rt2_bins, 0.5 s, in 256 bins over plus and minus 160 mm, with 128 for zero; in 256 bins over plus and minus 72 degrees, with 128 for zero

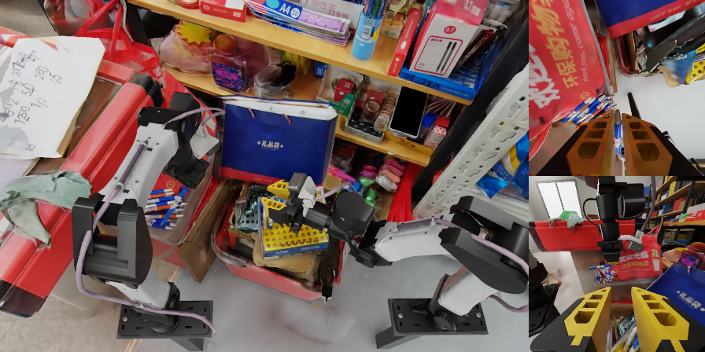R 221 72 190, 44 90 -2, 90 -44 0, 25. L 290 255 142, 8 -2 -100, -54 -84 -2, 8. Camera -158 87 959, 49 0 -87, -1 -100 0

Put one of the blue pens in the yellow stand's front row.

0 128 128 129 128 128 128 189 126 105 144 130 162 228 251
